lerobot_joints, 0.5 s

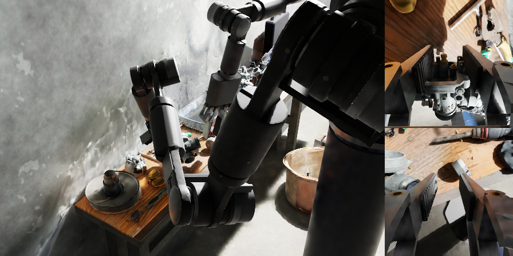R joints -25 96 7 -76 52 87 104, 419 -6 78, 20 5 -98, -40 -91 -13, 28. L joints -110 -90 131 -97 -27 90 -100, 489 108 42, 8 -42 -91, 78 -53 32, 37. Camera -120 886 774, 47 -69 -55, -83 -56 0
{"right_j1.pos": -25.3, "right_j2.pos": 95.8, "right_j3.pos": 6.5, "right_j4.pos": -76.0, "right_j5.pos": 52.3, "right_j6.pos": 87.3, "right_j7.pos": 103.9, "right_grip.pos": 38, "left_j1.pos": -109.6, "left_j2.pos": -90.1, "left_j3.pos": 131.2, "left_j4.pos": -96.8, "left_j5.pos": -27.2, "left_j6.pos": 90.1, "left_j7.pos": -100.1, "left_grip.pos": 49}

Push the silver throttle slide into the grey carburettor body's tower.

{"right_j1.pos": -27.4, "right_j2.pos": 100.6, "right_j3.pos": 9.4, "right_j4.pos": -71.3, "right_j5.pos": 46.7, "right_j6.pos": 95.0, "right_j7.pos": 120.6, "right_grip.pos": 54, "left_j1.pos": -109.6, "left_j2.pos": -90.0, "left_j3.pos": 130.0, "left_j4.pos": -96.0, "left_j5.pos": -29.0, "left_j6.pos": 89.7, "left_j7.pos": -99.3, "left_grip.pos": 0}
